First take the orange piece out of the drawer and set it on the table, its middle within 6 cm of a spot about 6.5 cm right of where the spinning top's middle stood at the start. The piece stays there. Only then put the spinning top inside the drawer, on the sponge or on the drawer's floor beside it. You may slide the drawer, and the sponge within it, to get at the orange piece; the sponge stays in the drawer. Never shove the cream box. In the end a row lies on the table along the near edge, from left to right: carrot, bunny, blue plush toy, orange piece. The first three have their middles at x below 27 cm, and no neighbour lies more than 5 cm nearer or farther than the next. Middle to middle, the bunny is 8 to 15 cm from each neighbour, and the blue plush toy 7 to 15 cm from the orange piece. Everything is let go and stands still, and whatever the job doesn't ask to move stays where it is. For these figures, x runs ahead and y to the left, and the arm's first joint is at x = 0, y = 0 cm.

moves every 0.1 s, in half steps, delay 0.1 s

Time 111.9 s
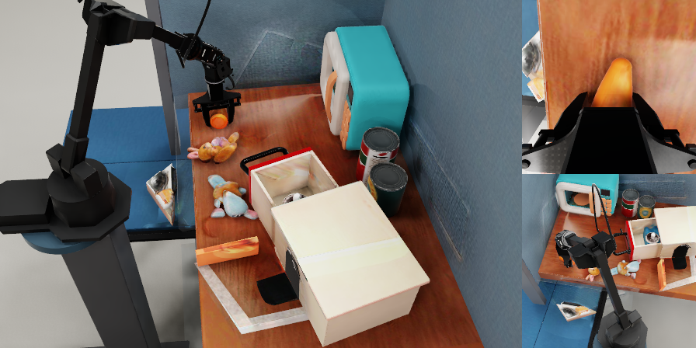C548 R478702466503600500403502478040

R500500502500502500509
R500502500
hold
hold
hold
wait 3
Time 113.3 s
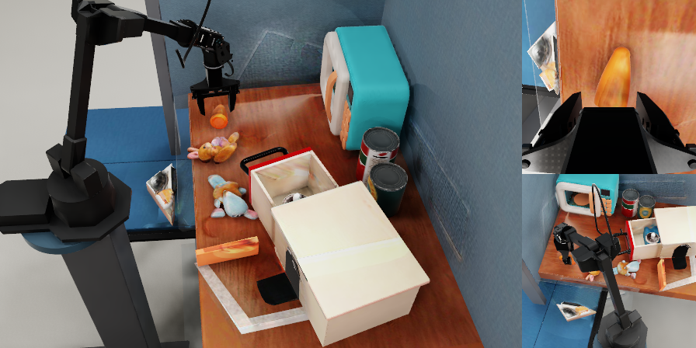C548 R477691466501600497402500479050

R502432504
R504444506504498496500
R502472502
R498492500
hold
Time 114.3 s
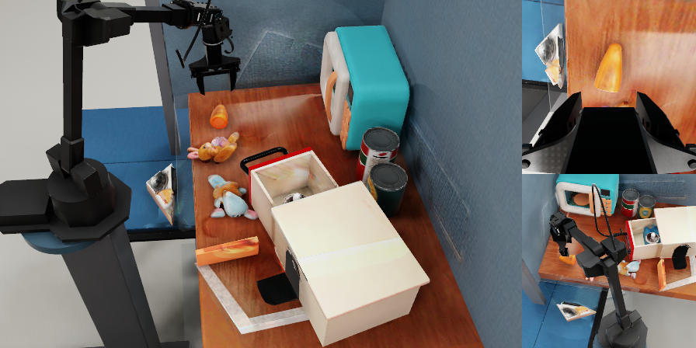C548 R478679466502600498402501479050

R498496498
R498496500
R498496498
R498494498
R498496498
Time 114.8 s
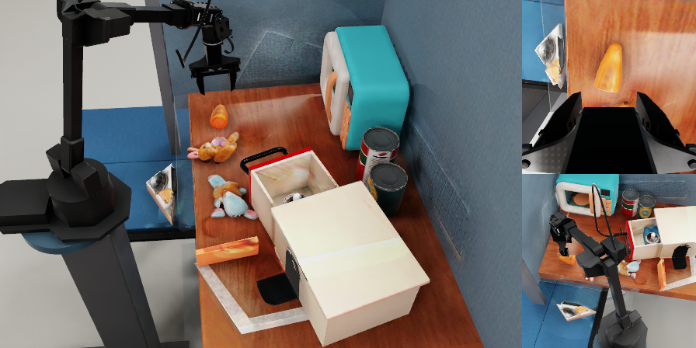C548 R478679466502600498402501479050

R498496498
R498494500
R498494500
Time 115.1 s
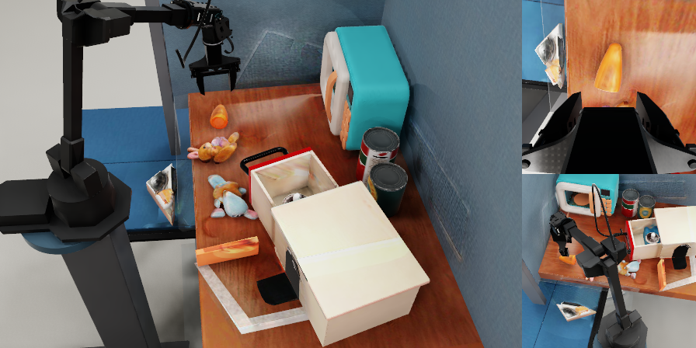C548 R478679466502600498402501479050

R498496498
R498496500
R498494500
R498496498
R498496500
R498494500
R498496500
R498496500
R498496498
R498496498
R498494500
R498494500
R498496500
R498496500
R498496500
R498494498
R498494500
R498496500
R498496498
R498494498
R498496498
done
